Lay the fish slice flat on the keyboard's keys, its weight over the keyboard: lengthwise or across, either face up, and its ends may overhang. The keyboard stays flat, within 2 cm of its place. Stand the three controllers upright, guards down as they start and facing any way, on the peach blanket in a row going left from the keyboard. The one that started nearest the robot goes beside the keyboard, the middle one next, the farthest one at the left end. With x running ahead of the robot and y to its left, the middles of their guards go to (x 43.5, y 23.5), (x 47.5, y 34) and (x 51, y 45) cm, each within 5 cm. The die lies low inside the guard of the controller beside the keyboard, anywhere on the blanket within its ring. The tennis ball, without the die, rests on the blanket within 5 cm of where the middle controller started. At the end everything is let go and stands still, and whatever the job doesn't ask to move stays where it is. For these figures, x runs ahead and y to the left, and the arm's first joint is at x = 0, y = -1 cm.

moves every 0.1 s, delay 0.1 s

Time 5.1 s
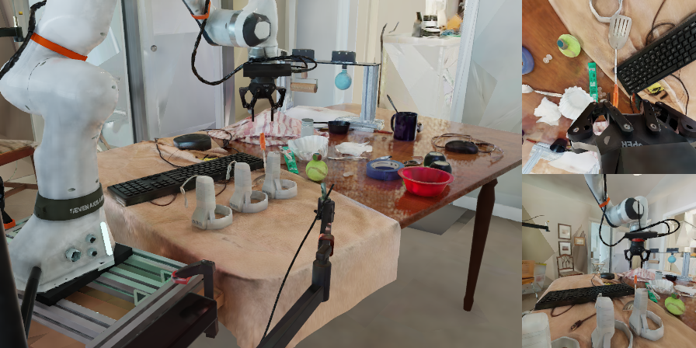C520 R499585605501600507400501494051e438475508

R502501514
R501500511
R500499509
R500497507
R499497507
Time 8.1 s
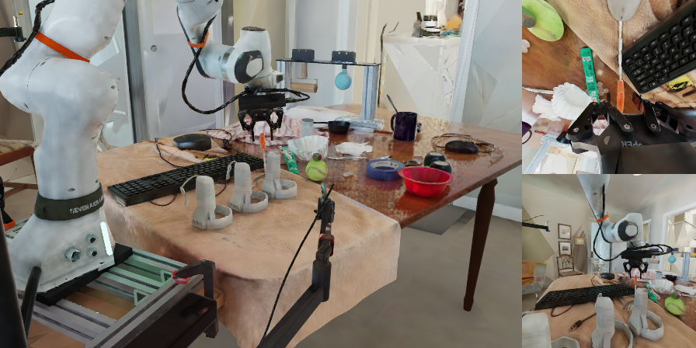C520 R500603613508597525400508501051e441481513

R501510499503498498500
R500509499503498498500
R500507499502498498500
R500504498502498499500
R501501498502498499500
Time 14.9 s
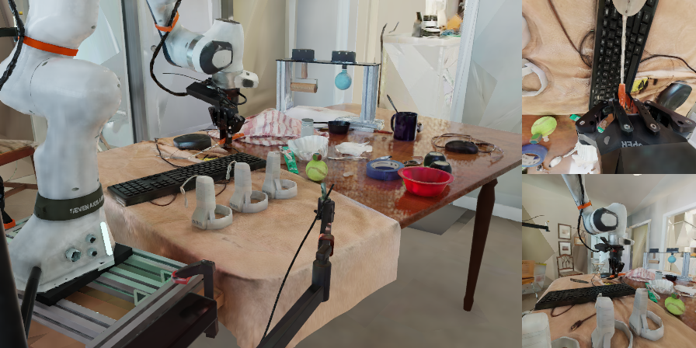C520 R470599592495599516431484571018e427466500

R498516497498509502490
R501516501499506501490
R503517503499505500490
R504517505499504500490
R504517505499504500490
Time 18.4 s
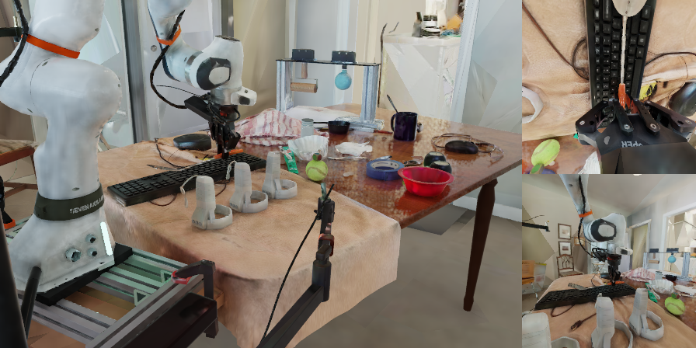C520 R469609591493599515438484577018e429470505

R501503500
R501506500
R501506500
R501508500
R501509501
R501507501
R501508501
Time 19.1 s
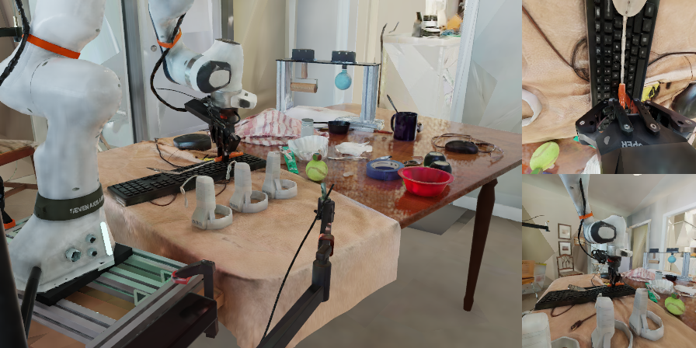C520 R470612591493599515439484577018e430471506

R501508502
R501507502
R500508502
R500510501
R500509501
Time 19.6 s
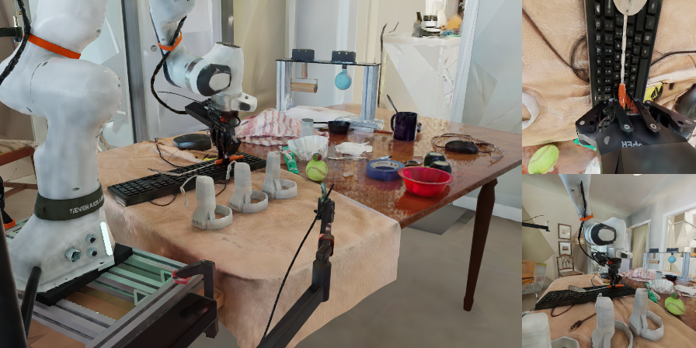C520 R470613591494599515439485578018e430471507

R500500500500500500490
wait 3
R500500500500500500540
R500500500500500500540
R500499500500500500540
R500500499500500500540
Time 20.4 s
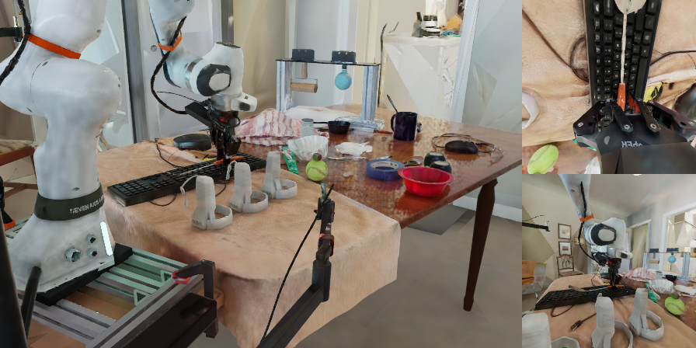C520 R470613591494599515439484578037e430471507

R500489499500500500539
R500478499500500500530
R503459495499500500521
R504443489499500500512
R512438476496499499500
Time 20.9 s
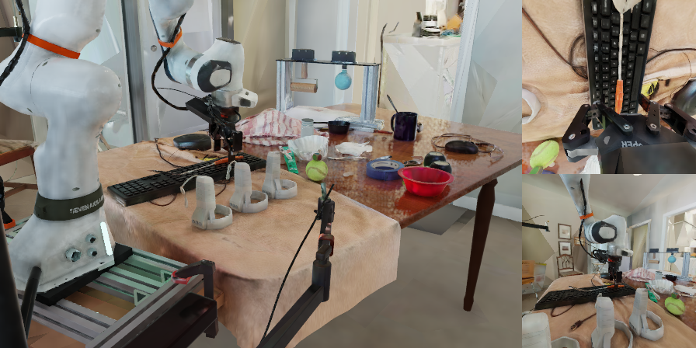C520 R471604592494599516439484578076e428468503

R519439464494499498500
R523453455493499498500
R524466451493499498500
R521479453493499498500
R521487451493499498500
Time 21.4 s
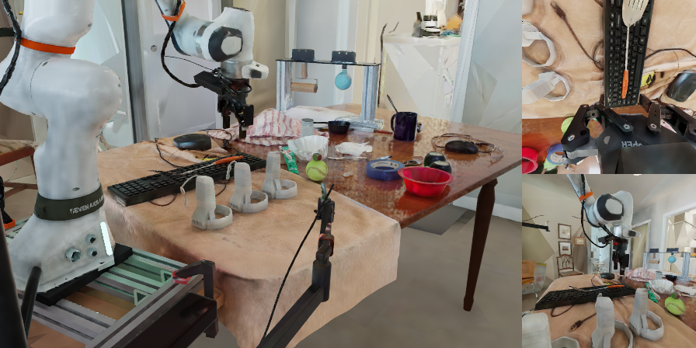C520 R481589582496599511439489579076e426463493

R522491451493498498500
R521492453493498498500
R522491452494497498500
R523491451494497498500
R521491453494496499500
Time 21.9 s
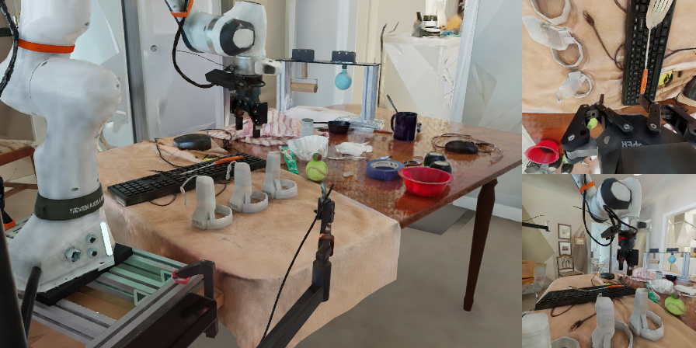C520 R492587568499600504440496580076e427461488

R521490452495496499500
R521490453496496499500
R519491455497497500500
R511492464498497500500
R508493468498497500500
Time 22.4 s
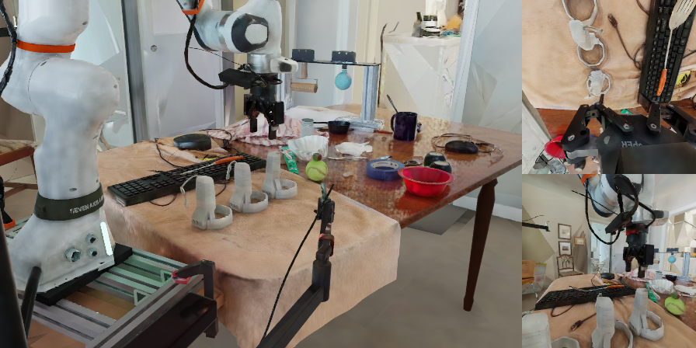C520 R501585557500600502440499580076e427460485

R506494471498496500500
R505494472498496500500
R505494473498497501500
R503495475498497501500
R502495477498497501500
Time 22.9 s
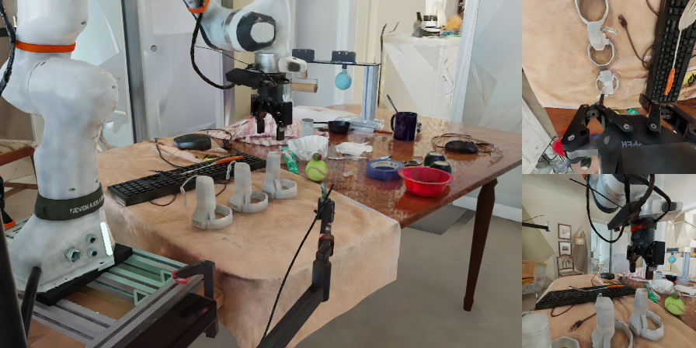C520 R505585551500600501440499580076e428460483

R501495479498497500500
R501495480498497500500
R501495480498496500500
R499495481498496500500
R498496483499497501500
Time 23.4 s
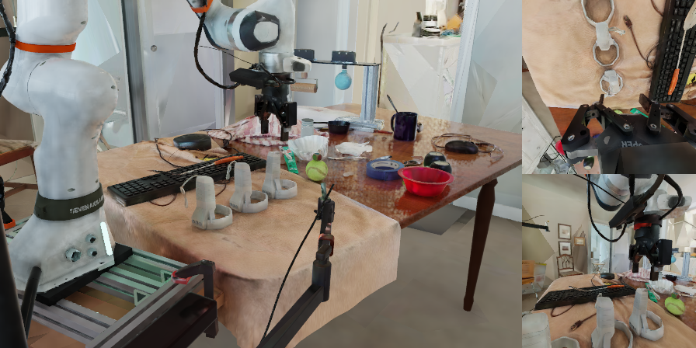C520 R507584549500600501440499580076e428459482

R496496485499497501500
R495496486499497501500
R494496487499497501500
R494496487499497501500
R494496487498497501500
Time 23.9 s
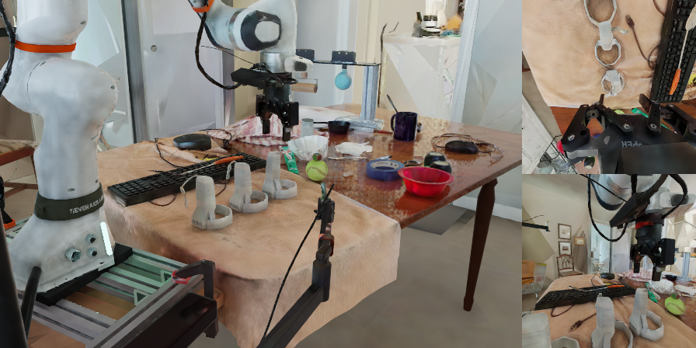C520 R508584548500600501439499579076e428459482

R495496489
R496497491
R496498491
R497498492
R497498493
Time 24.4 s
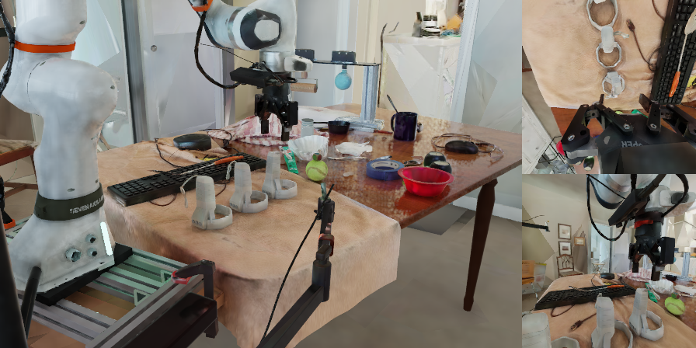C520 R507584547500600500438500579076e427459481

R498498494
R498499494
R498499494
R498499495
R499498495
R499498495
R499498495
R499498495
R499498495
R499499496
R498499497
R498500499
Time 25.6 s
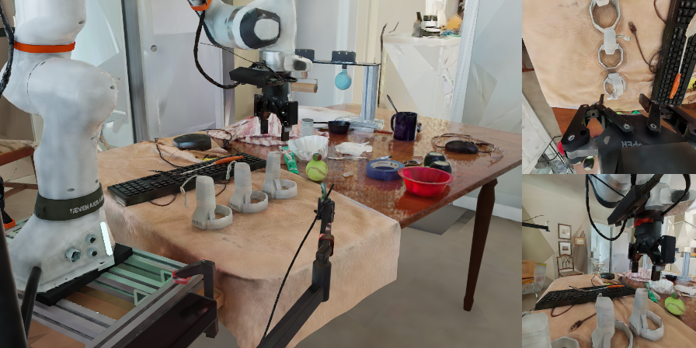C520 R507583545500600500438500578076e427459480

hold
hold
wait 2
R499508501
R500516500500498500500
R501526500501497500500
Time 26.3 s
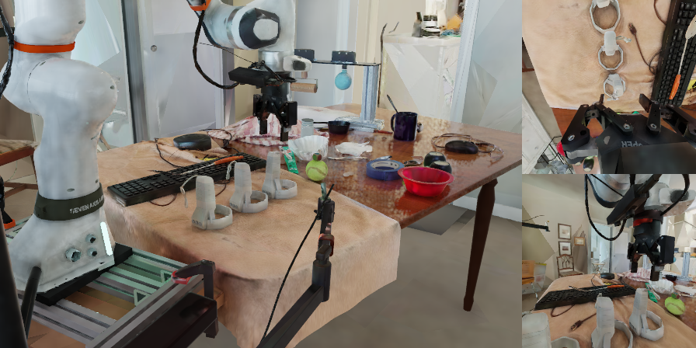C520 R505584544499600499437500577076e427459480

R503532502501497499500
R505534504
R505530506501498499500
R505526507
R505521507
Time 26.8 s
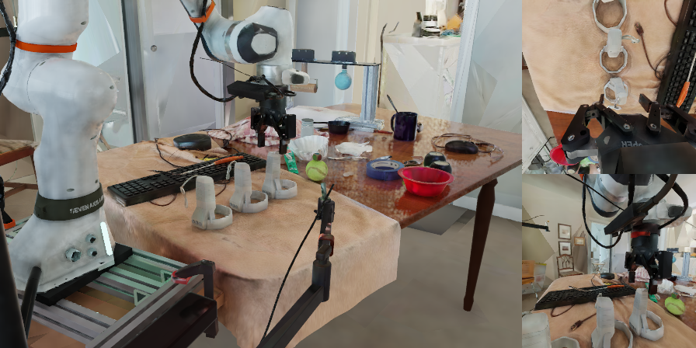C520 R505593543500600498434502575076e429460483

R505518507
R505517506
R505516506
R505517506
R504516507
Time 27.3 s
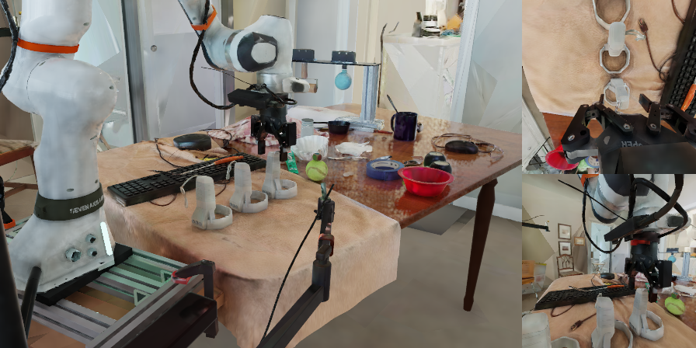C520 R506597543500600498433502574076e431461485

R504513507
R504510507
R504508507
R504506506503501500500
R504506505
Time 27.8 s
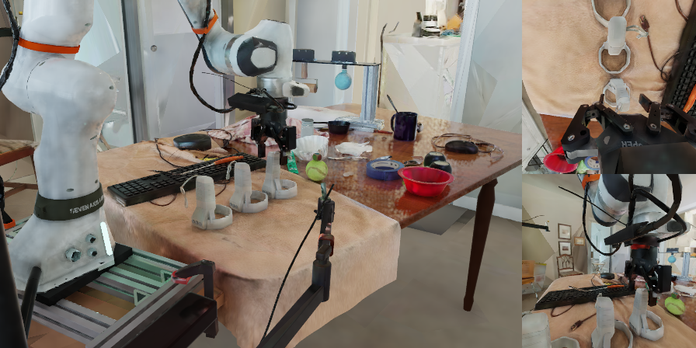C520 R506599544500600499434501575076e432462487

R503504503
R503502503
R502501503
R502501503
R502501503
R503501503
R503501503
R502501502
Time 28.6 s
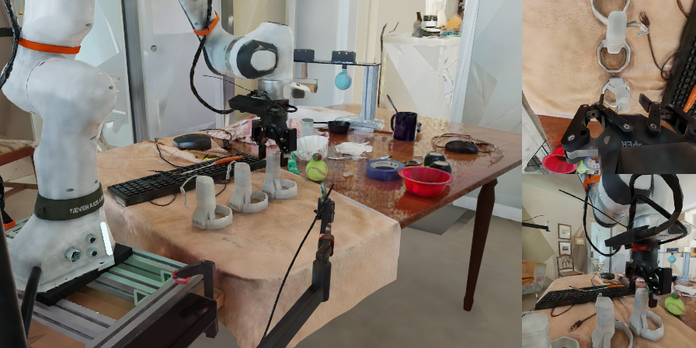C520 R506600544500600500434500575076e433462487

R502501502
R502501502
R502501502
R502501502
R502501502
R502501502
R502501501
R502500501
R502500501
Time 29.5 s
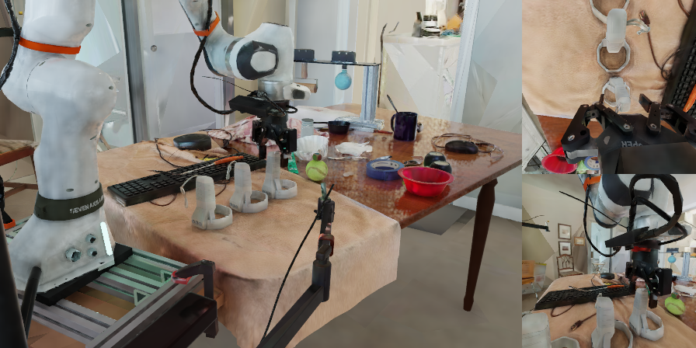C520 R506600544500600500434500575076e433463488

hold
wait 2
R501499501500500500460
R501499501500500500460
R500499500500500500460
R500500500499500500460
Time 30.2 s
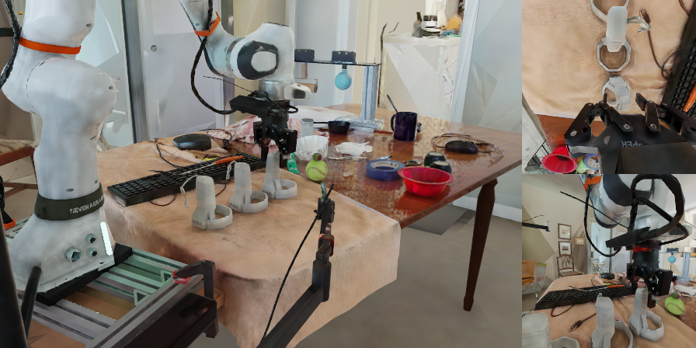C520 R507600545500600500434500575054e433463488

R499500500499500500460
R499500499499500500460
R499500499499501500466
R500500499499501500476
R500500498499501500476
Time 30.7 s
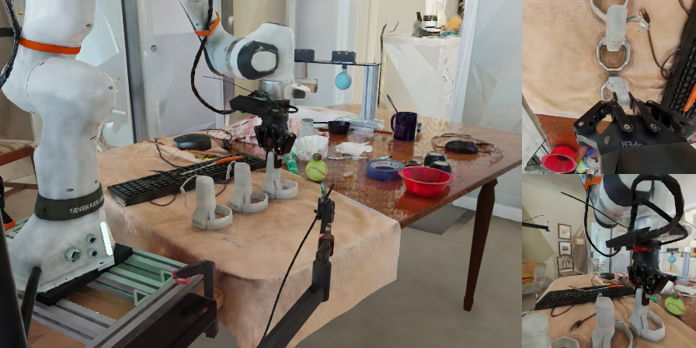C520 R507600545500600500434500575025e433463488

R500500498499501500476
hold
hold
hold
hold
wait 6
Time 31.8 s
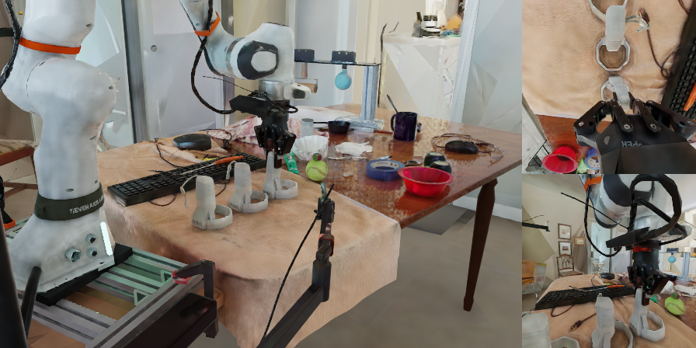C520 R507600545500600500434500576025e433463488

hold
R500487499
R500473499
R497454502
R493436505
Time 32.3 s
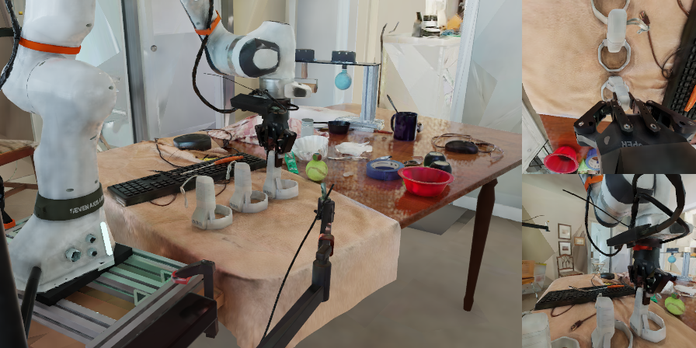C520 R507597544500600498434501575025e431462486

R476433513
R461437520
R451456524
R447472526
R449486522
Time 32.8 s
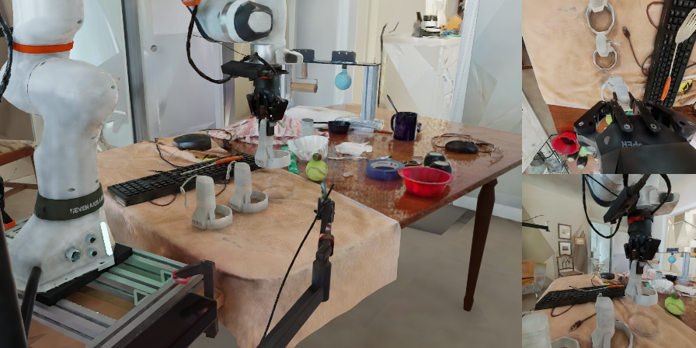C520 R498578552500600498435501576025e424458479

R450493520
R451495519
R453495518
R452494519
R451494519
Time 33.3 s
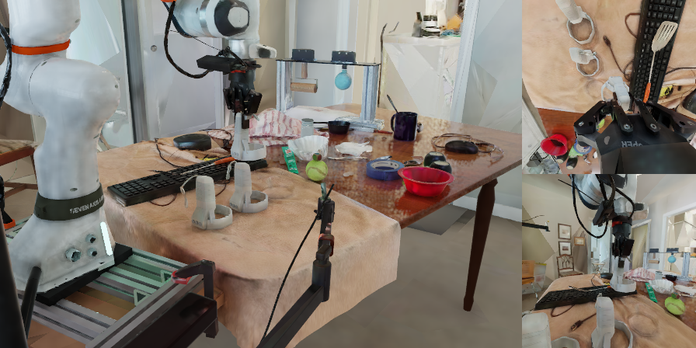C520 R482578561500600498435502576025e420457477

R453494518
R452494519
R452494519
R454494519
R453494519
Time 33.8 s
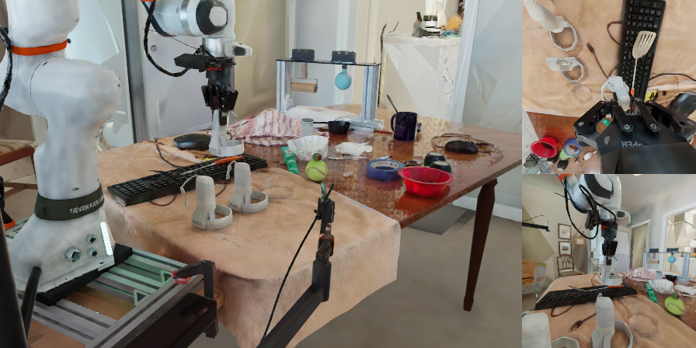C520 R467577569500600497435502576025e417456478

R453494519
R454495518
R453495519
R453495521
R455495521
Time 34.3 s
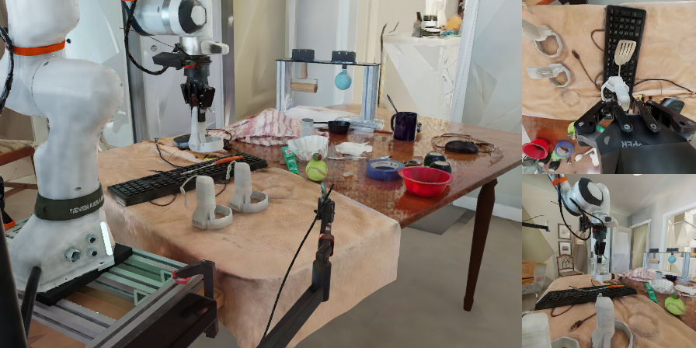C520 R451577577501600498434502575024e414456479

R454495523
R455496525503500501490
R456496526
R455497528
R455498529
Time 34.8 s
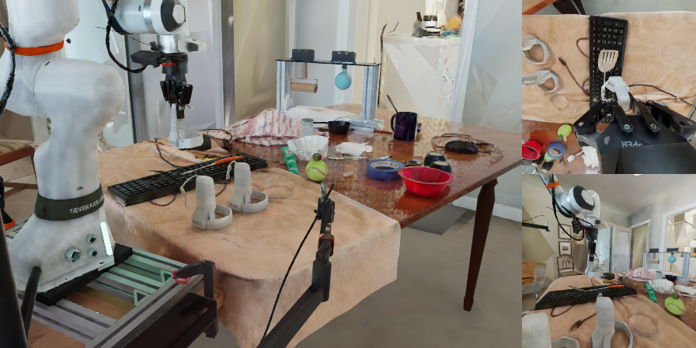C520 R436576584502600498434502575024e412457481

R456498529
R455498529
R454498530
R456498528
R455498528
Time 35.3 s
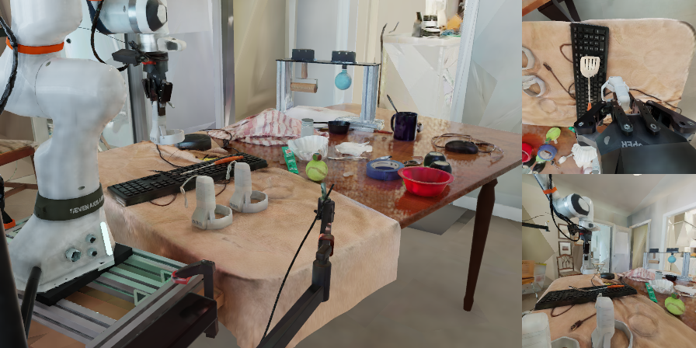C520 R421576593501600500434501576024e411458486

R455498528
R456498527
R456497527
R455497527
R456497527
